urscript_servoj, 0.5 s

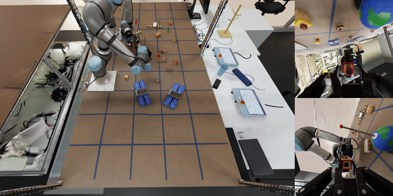R joints 73 -75 123 -57 -39 -97, 320 -112 188, -34 94 -9, 26 0 -97, 31. L joints -111 -130 -144 -279 46 -157, 312 -92 188, 40 -90 -17, 90 36 24, 57. Camera 434 -1131 991, -1 49 -87, 100 -1 -1
servoj([1.2791, -1.3089, 2.1390, -0.9954, -0.6738, -1.6908]) # right
rq_move(165) # right
servoj([-1.9361, -2.2652, -2.5083, -4.8734, 0.7991, -2.7346]) # left
rq_move(89) # left

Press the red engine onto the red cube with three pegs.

servoj([1.2791, -1.3089, 2.1390, -0.9954, -0.6727, -1.6908]) # right
rq_move(254) # right
servoj([-1.9420, -2.2715, -2.5066, -4.8539, 0.8120, -2.7473]) # left
rq_move(208) # left
